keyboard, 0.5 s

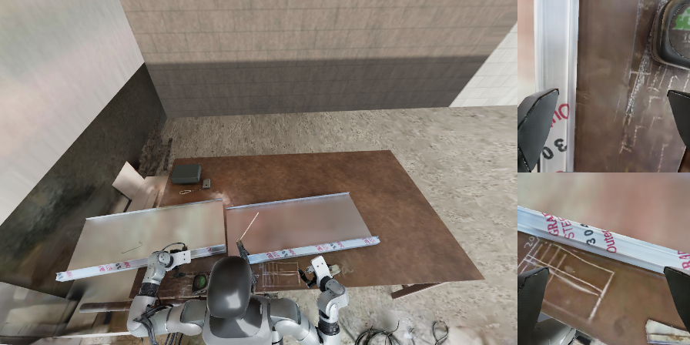R 203 864 243, -36 61 71, 90 2 44, 82. L -348 961 275, 33 93 15, 22 8 -97, 81. Camera 1052, 0 75 66, 100 0 0

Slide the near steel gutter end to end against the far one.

L> a61 f7 w46 i1 e2 j10
